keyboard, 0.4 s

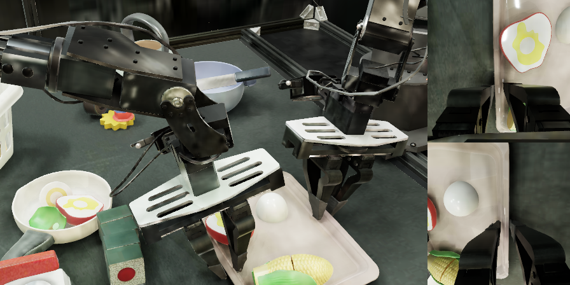R 132 429 535, -20 98 -6, 90 21 38, 8. L 15 431 444, 23 97 7, 90 -24 37, 11. Camera 446, 0 53 85, 100 0 0

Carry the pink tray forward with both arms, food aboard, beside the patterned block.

R> d1 r5 s1 z17 L> d1 r7 s1 z15
